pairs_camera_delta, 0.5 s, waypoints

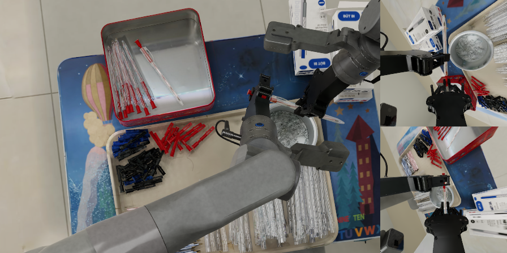R 196 -34 1101, -36 41 83, 22 -83 51, 9. L 114 -53 1094, 6 -45 89, -31 84 44, 6. Camera 1198, 0 -15 -99

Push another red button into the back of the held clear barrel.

R: position x=+0 y=+0 z=+0 rotation rx=+0.0 ry=-0.1 rz=+0.0 grip=-9 | L: position x=+10 y=+2 z=+0 rotation rx=+0.3 ry=+0.1 rz=+0.3 grip=-6
